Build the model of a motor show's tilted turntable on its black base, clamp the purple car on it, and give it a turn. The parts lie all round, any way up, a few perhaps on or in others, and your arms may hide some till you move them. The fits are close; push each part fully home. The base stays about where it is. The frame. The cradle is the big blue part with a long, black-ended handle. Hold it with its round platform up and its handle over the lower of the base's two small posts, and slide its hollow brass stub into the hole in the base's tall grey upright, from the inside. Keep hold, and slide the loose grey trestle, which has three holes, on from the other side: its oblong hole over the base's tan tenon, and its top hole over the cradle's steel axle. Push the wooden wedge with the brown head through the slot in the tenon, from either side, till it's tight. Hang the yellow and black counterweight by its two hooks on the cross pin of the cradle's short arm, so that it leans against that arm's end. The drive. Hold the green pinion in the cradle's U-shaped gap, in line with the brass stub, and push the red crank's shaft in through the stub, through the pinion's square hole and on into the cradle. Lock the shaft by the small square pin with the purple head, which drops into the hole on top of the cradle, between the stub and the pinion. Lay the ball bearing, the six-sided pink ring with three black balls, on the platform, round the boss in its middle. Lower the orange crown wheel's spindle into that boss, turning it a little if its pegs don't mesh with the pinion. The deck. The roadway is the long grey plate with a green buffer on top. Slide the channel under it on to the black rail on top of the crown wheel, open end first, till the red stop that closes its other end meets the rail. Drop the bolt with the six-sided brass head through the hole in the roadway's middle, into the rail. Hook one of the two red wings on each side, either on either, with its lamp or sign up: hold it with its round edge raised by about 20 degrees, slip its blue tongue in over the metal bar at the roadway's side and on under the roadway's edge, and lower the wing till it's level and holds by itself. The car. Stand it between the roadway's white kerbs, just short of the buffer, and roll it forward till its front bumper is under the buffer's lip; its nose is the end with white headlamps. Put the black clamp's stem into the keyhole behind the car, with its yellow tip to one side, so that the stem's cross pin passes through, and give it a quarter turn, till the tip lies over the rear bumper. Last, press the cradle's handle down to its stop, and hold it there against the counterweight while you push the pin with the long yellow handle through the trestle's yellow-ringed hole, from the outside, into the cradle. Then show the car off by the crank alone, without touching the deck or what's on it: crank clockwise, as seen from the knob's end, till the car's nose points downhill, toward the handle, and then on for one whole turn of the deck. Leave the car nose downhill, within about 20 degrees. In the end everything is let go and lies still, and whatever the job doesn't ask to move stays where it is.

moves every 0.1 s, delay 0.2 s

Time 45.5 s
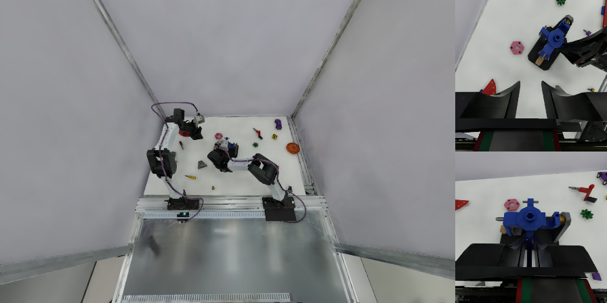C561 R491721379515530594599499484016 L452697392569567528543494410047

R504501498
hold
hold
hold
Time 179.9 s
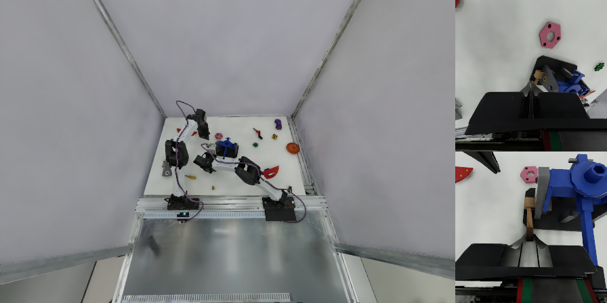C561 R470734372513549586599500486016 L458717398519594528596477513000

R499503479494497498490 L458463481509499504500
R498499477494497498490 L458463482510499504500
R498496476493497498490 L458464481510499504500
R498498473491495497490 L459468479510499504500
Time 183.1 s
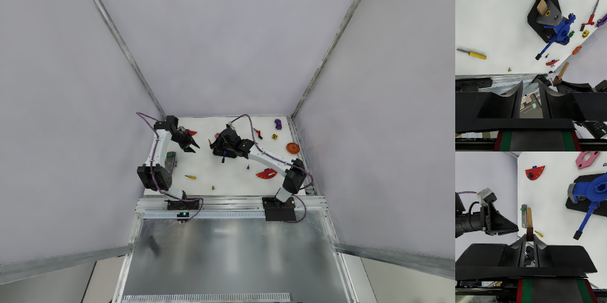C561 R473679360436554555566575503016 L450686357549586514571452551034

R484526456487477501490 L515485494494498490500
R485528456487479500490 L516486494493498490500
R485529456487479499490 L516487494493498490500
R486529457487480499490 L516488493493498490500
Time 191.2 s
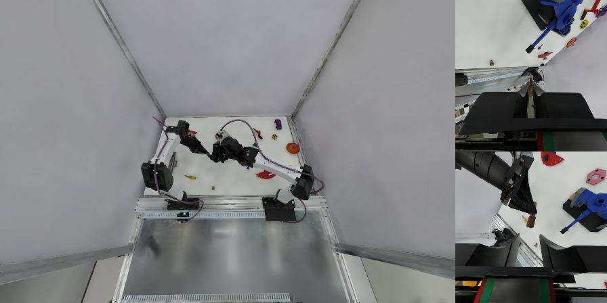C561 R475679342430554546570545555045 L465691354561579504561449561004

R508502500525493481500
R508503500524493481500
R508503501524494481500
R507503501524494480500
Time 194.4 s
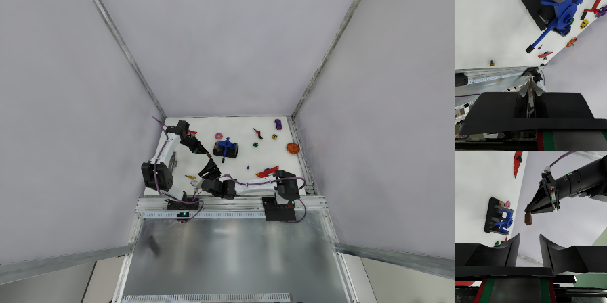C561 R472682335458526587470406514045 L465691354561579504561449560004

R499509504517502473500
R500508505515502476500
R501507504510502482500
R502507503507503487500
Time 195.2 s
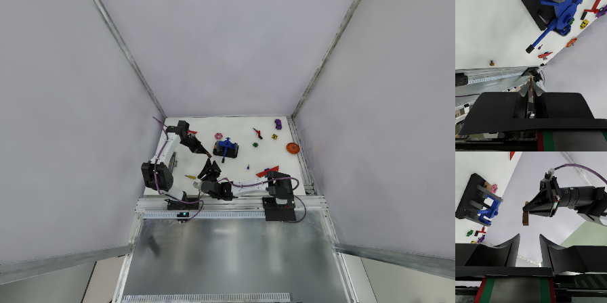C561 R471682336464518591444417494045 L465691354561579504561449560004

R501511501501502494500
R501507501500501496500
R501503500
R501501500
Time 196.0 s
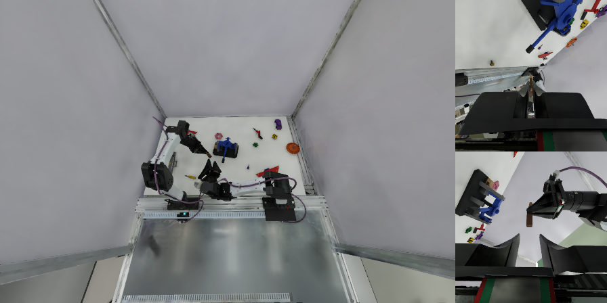C561 R471685336466518592439421494045 L465691354561579504561449560004

hold
hold
hold
R500498500
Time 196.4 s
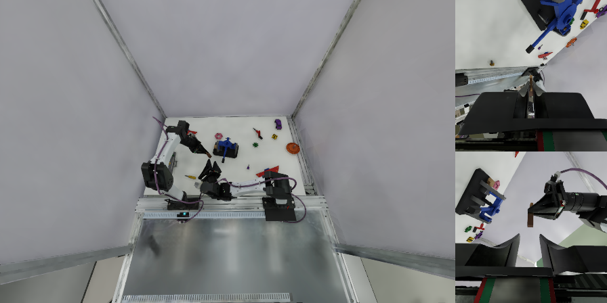C561 R471686336467519592438422494045 L465691354561579504561449560004

R497499507
R495501513499499503500
R492502516499499503500
R490502518499498503500
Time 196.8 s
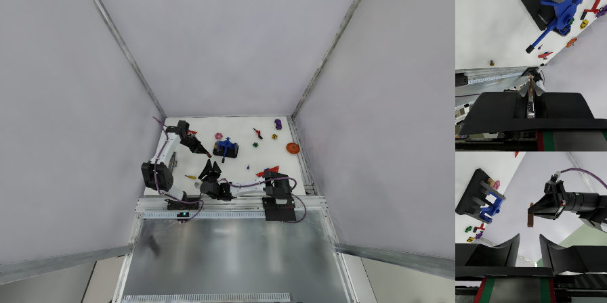C561 R471686336467519592438421494045 L465691354561579504561449560004

R488502515500497502500
R486499512500497502500
R487496508501497503500
R487495508501497503500
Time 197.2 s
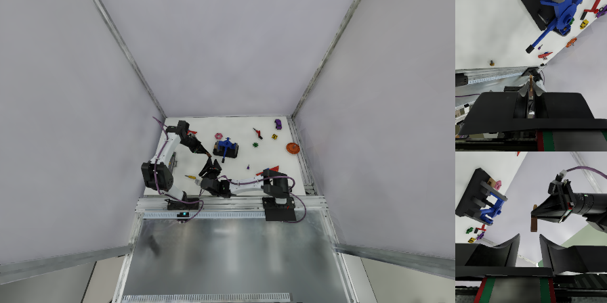C561 R472688341468520593438421496045 L465691354561579504561449560004

R488495509501497503500
R488495509500497503500
R489495508500497503500
R489495506501497503500
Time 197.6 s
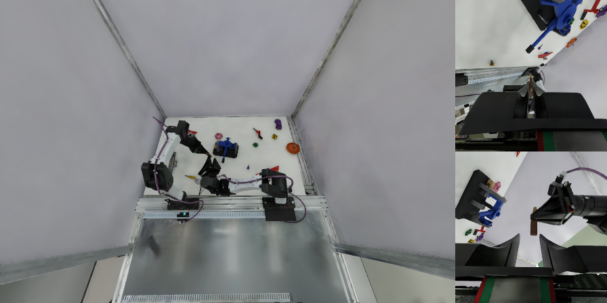C561 R470688343468520593439421496045 L465691354561579504561449560004

R489495505501497502500
R489496506501497502500
R490496505501497502500
R490494504501497502500
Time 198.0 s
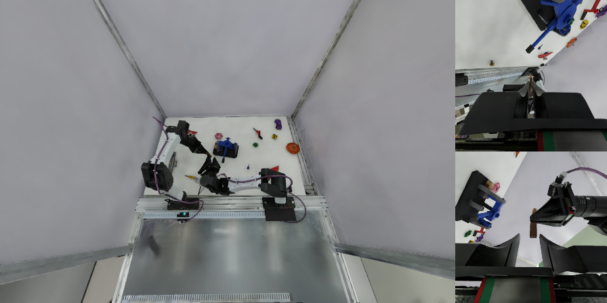C561 R470688345468520592439421496045 L465691354561579504561449560004

R491493503501498503487
R491494503501498502487
R491494503500498502490
R493495502500498502500
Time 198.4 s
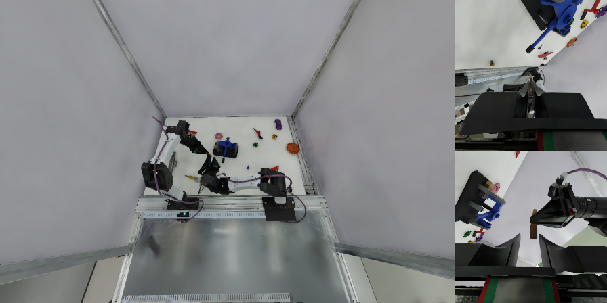C561 R469689345467520592439421495038 L465691354561579504561449560004

R496497501
R498499500
R499500500500499500468
R500500500500500500468
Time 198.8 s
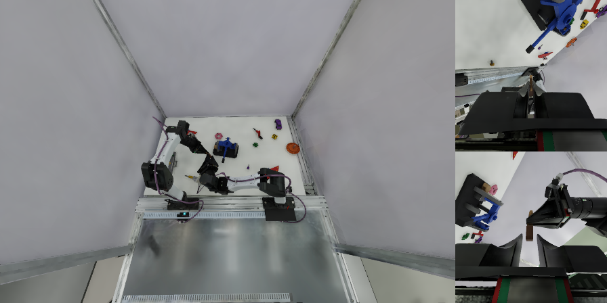C561 R467687346466519592441420494033 L465691354561579504561449560004

R500500500500500500481
R500500500500500500486
R500500500500500500486
R500500500500500500486
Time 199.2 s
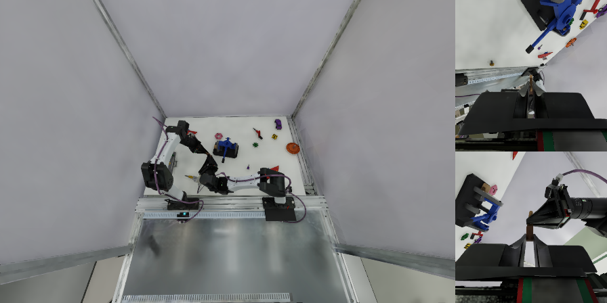C561 R467687346465519592440420494015 L465691354561579505561449560004

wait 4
L500500500500500500531
L500500500500500500531
L500501500500500500526
hold
hold
hold
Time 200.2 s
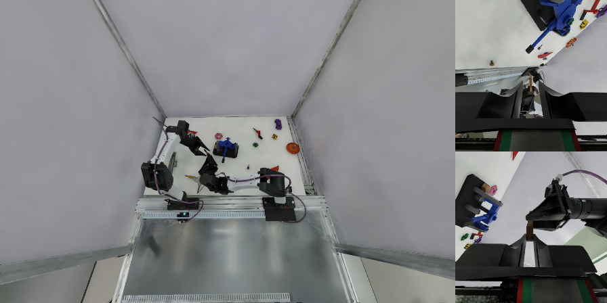C561 R467687346465519592440420494015 L465691354561579505561449560034

hold
L497497499
L495493499
L492489498
L489485498
L486482496
L485481494
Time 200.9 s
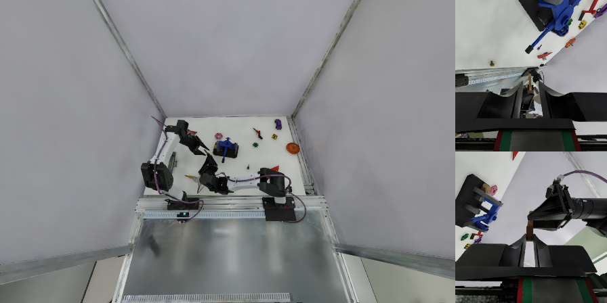C561 R467687346465519592440420494015 L464690355561579506561448560034

R500502500499501503490 L490486492
R500504501497502506490 L495492491497501500500
R499509501494503512490 L499496491497502499500
R498513502492505518490 L500497493497501499500
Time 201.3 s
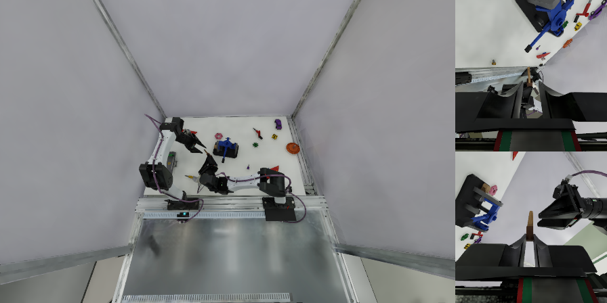C561 R467687346465519592441420494015 L460685356561579508561448560034

R498518501490506521490 L500497494
R498521501488506523490 L500497495
R499523501487507525490 L500497496
R499523501487507526490 L500497498
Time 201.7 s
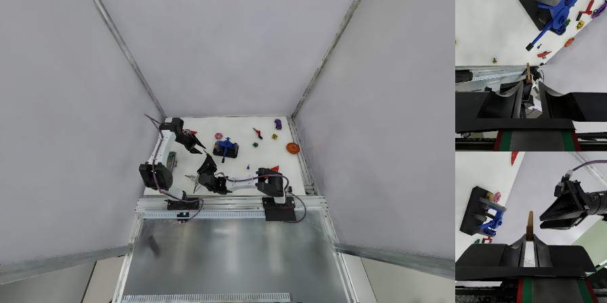C561 R466690346465519592453412501015 L460685355561579506561449560034

R497524500487508526490 L500497499
R497525500487508526490 L501498500
R496525499486508526490
R497525499486508526490
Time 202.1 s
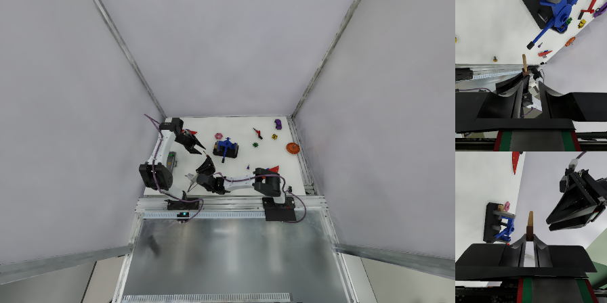C561 R465695346466521592476404513015 L459685354561579505562449560034

R497524498487508526490
R496525498487508526490
R495526498487508525490
R494526497487508525490
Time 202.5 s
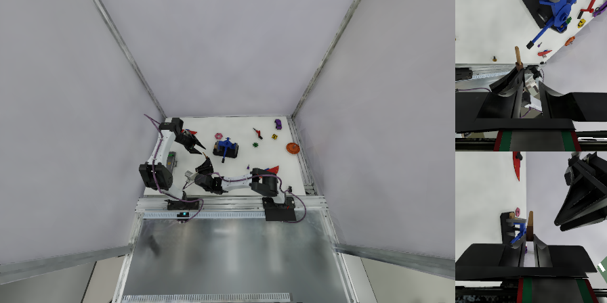C561 R463700346467523591501403525015 L460685354561579505561449560034

R494525497487508526490
R494524497487508526490
R493524496486509526490
R492524496486509526490
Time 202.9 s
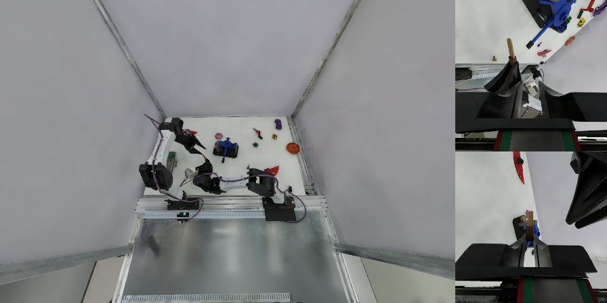C561 R461706346468525591529411535015 L460684354561579505561449560034

R492524496487509526490
R493525496487509525490
R492525496487509525490
R491524495487509525490
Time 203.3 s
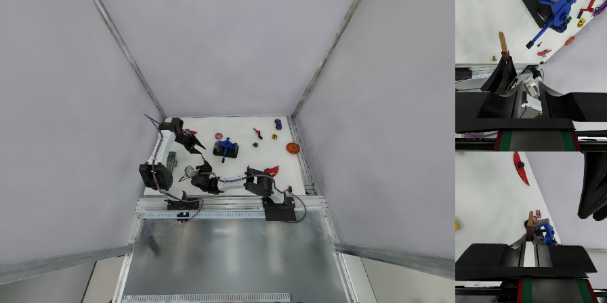C561 R458711345468527591550423540015 L460684354561579505561449560034

R491523495487510525490
R492522495487510525490
R492522495487510525490
R492522495487510525490
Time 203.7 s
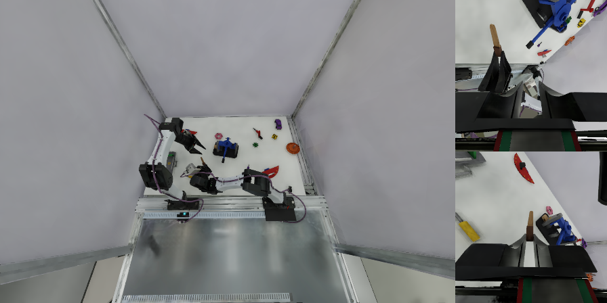C561 R455716344469529591570442542015 L460684354561579505561449560034

R491522495488510525490
R491522496488510524490
R491521496488510524490
R491520496488511524490
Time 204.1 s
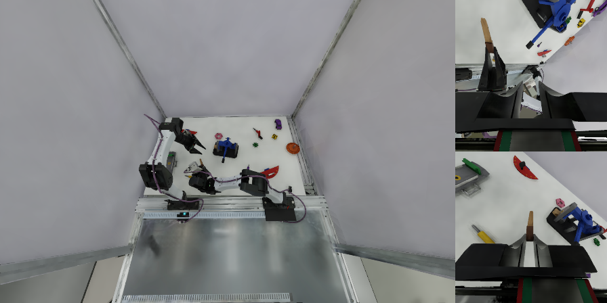C561 R452720343470530590585466540016 L460684354561579505561449560034

R491519496488511524490
R491519496488511524490
R493520496488511524490
R493520497488512524490
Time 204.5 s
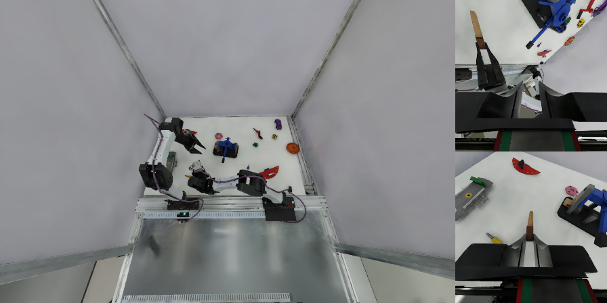C561 R448724342470532590594492534016 L460684354561579505561449560034

R494519499488512523490
R495519501489513523490
R504519511491516517490
R512520520494518512490
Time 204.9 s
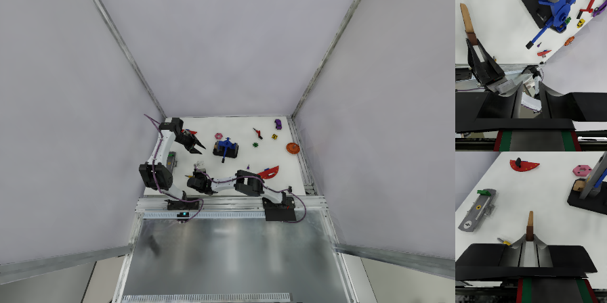C561 R444728342471534590595518524016 L460684354561579505561449560034

R523518529497518503490
R533516533501519495490
R540511533504517488490
R541507531506516484490
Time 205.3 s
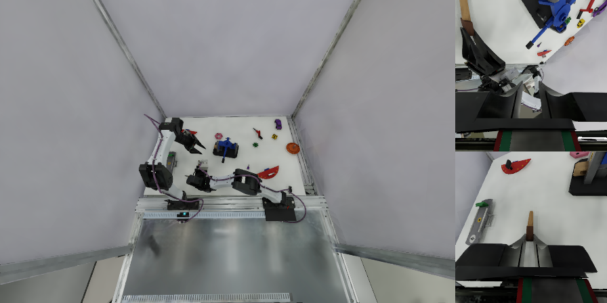C561 R445732347479536591594533509016 L460684354561579505561449560034

R544504527506514481490
R544501525507514480490
R536501517505511483490
R535500514505509482490
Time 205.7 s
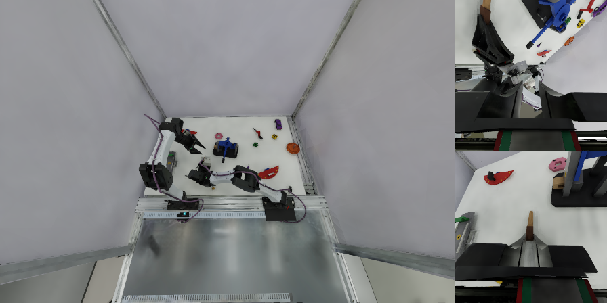C561 R453733357493535594597525498016 L460684354561579505561449560034

R533500512505508482490
R532499511505508482490
R528500509504507484490
R526500508503506485490
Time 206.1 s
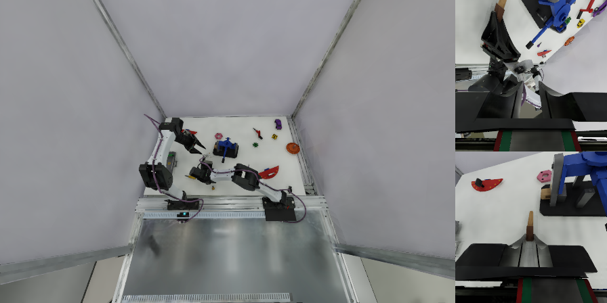C561 R459732361503532595598517491016 L460684354561579505561449560034

R524500507503505486490
R523501506503505486490
R522501506503505487490
R521503506503504488490
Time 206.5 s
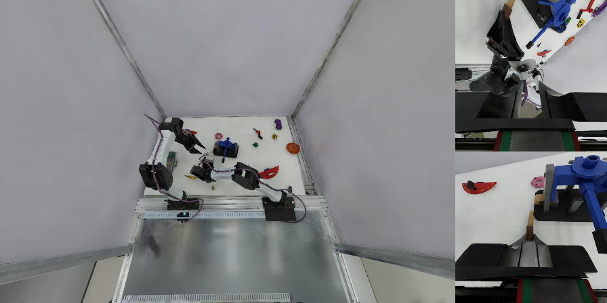C561 R463732364508530595599511488016 L460684354561579505561449560034

R519505506502503490490
R518507507502503491490
R517508506502503492490
R517509503501503492490
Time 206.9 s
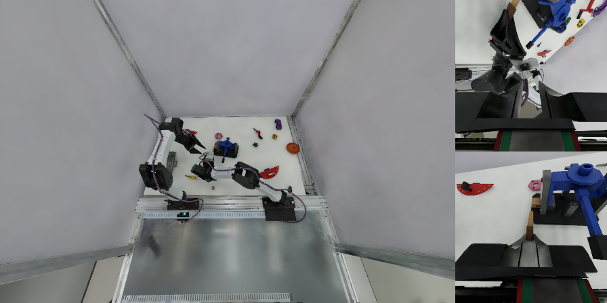C561 R464731366510529595599507487016 L460684354561579505561449560034

R516510500501503491490
R516510498501502491490
R515510498501502491490
R515509498501502491490
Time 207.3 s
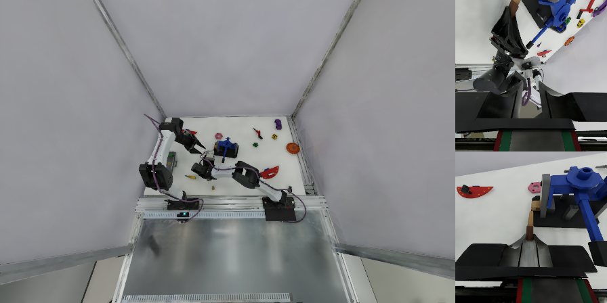C561 R465731368511528595599508486016 L460684354561579505561449560034

R514507498501502493490
R510505498501502495490
R507503499500501496490
R503501499
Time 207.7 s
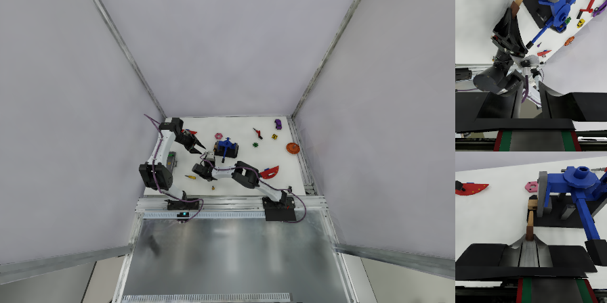C561 R467733367513527595599503486016 L460684354561579505561449560034

hold
hold
hold
hold
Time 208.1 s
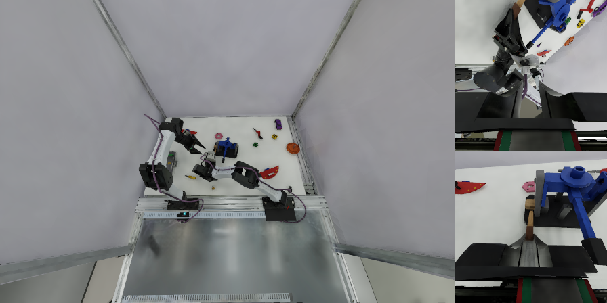C561 R469733367515526595599500485016 L460684354561579505561449560034

hold
hold
hold
R498500503500501501490 L500491502501501500500
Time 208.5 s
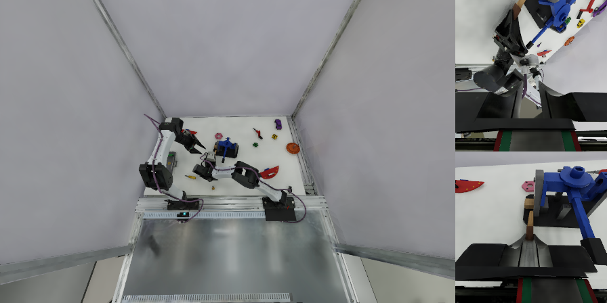C561 R469734367515526595599499485016 L460684354561579505561449560034

R499501505 L500482504502502499500
R498501507501502501490 L502473516505504498495
R497499509501503503490 L503467527508507497495
R496497510501503503490 L504469528509508497500
R497495510501503503490 L507482530509509496489
R497494510502502504490 L509493530509510495489
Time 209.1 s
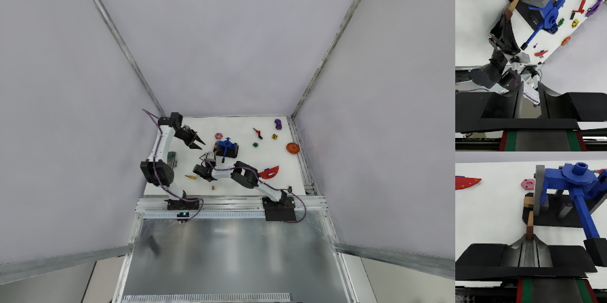C561 R469736368516527595599497484016 L460678361562578508562445557030

R497494509502502504490 L510499536510511495492
R497495508502502504490 L512507539511511495491
R497495507502502504490 L513511539512512495491
R497495507502502504490 L515514536513512495494
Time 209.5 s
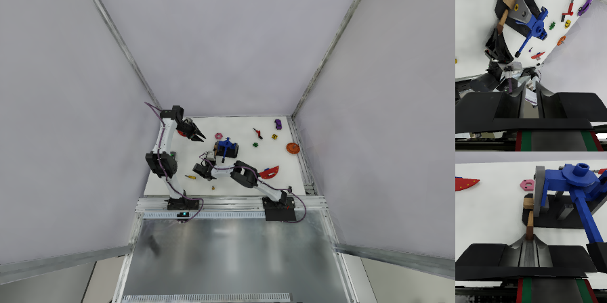C561 R469736369517527595598497483016 L461679374565576508564440548017

R497494507502501504490 L512505527513509495500
R497494506502501504490 L513508527514509495500
R497494506502501503490 L513511528515509495500
R497495504501501503490 L513511527514508495500
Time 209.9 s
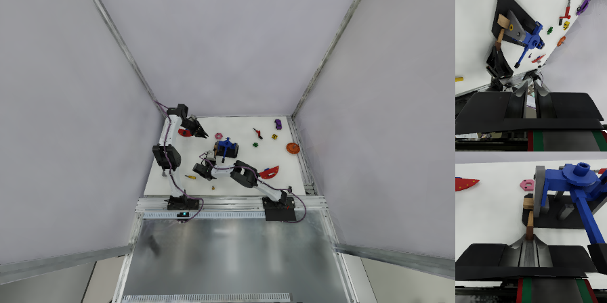C561 R470736370518527595598498482016 L464686382567574507565437542011

R497496502 L514518529513509495494
R497498500 L514519529514508495494
R499500498 L514519529514508495491
R500501498 L514520528515508495500
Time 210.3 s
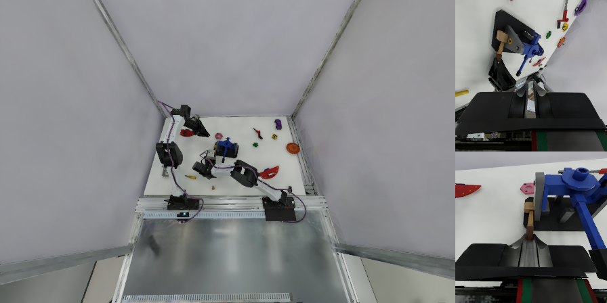C561 R469734372518526595598500481016 L466693388569572508566433534005

R499501498 L514520524513508496500
R500501498 L513520522513508496500
R500501498 L512520518511507496500
L512520516510507496500
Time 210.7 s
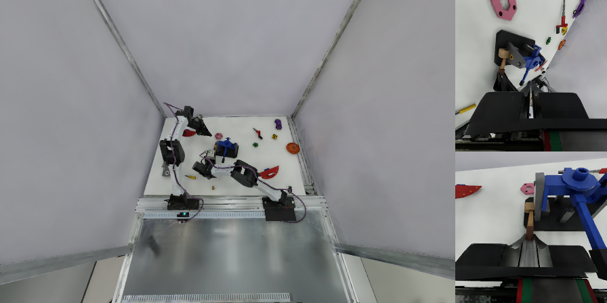C561 R469734372518526595598501481016 L468701395571569510565429526000

L512521514509507496500
L512522512508507496500
L512522510508506496500
L511520508507506497500
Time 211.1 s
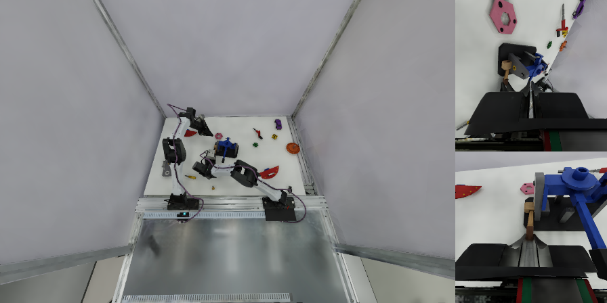C561 R469734371518526595598501481016 L470708400573568512565427519000

L510517507507505497500
L510514508507505497500
L510515506507505497500
L510516506506505497500
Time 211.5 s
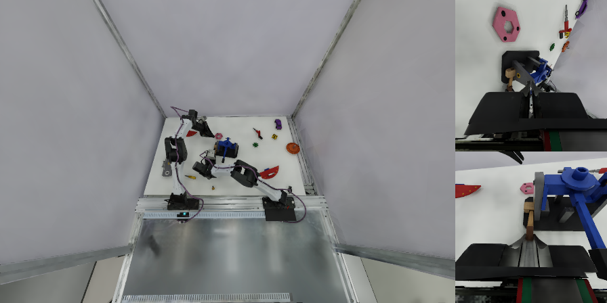C561 R469734371518526595598501481016 L471714401574567512565426516000

L509516505506505497500
L510516505506505497500
L509516504506505497500
L510515504506505497500
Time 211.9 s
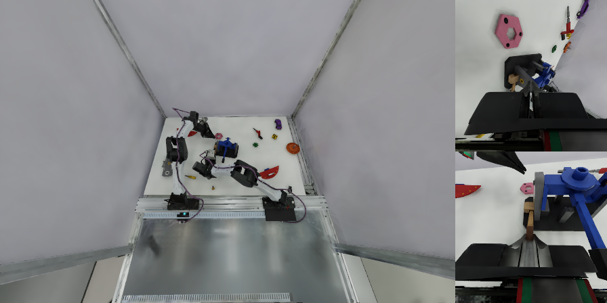C561 R469734371518526595598501481016 L472719403574566512565425513000

L510515503506505497500
L509515503505505497500
L509515502505505497500
L509514502505505497500
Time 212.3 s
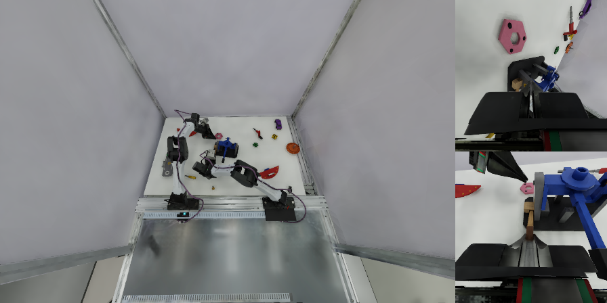C561 R469734371518526595598501481016 L473724404575565513564424510000

L509514501505505497500
L509514501505505497500
L509510501505504497500
L508509500504504497500
